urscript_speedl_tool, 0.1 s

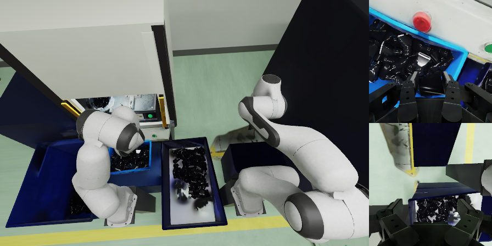R 339 832 469, 1 100 -4, 4 -4 -100, 85. L -384 1162 475, -5 100 3, 89 3 45, 37. Camera 1128, -2 87 49, 100 2 0

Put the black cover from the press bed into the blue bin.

speedl(in_tool([0.000, 0.000, 0.000, 0.00, 0.00, 0.00]), a=5) # right
rq_move(0) # right
speedl(in_tool([-0.058, -0.050, 0.045, 0.01, -0.17, -0.03]), a=5) # left
rq_move(177) # left
